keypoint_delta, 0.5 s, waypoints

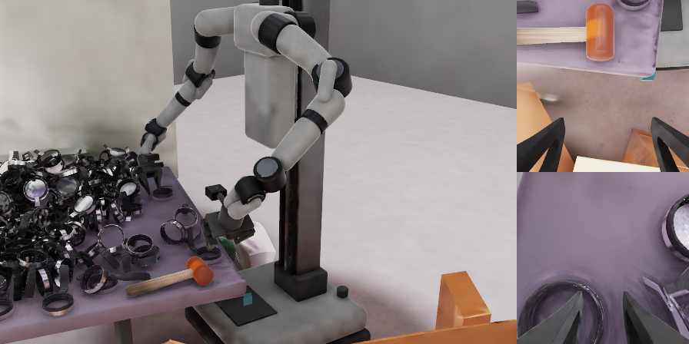R -367 789 1973, 29 75 -59, -90 1 -44, 34. L -86 663 1316, -23 87 45, 88 0 47, 69. Base. Camera 827, 0 34 94, 100 0 0

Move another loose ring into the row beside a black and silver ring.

R513421448486518522502518526 L500500501502499502495499496 B500500500
